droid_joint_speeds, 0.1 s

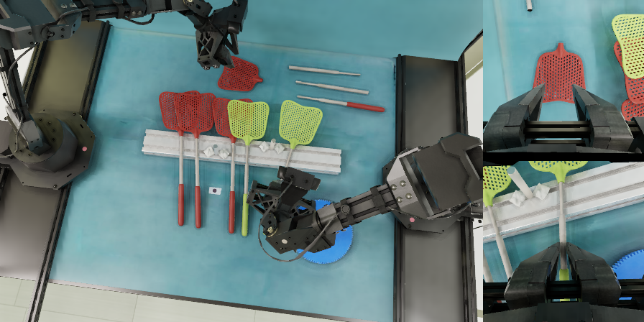R joints 27 26 18 -39 75 150, -29 -114 34, 70 -5 -71, -19 -97 -12, 8. L joints 44 23 8 -40 45 76, 279 40 80, -9 -55 -83, -99 13 2, 35. Camera -239 -27 897, 29 2 -96, 11 -99 1

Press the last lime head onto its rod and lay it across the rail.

[0.00, 0.00, 0.00, 0.00, 0.00, 0.00, 1.00, 0.00, 0.00, 0.00, 0.00, 0.00, 0.00, 0.43]
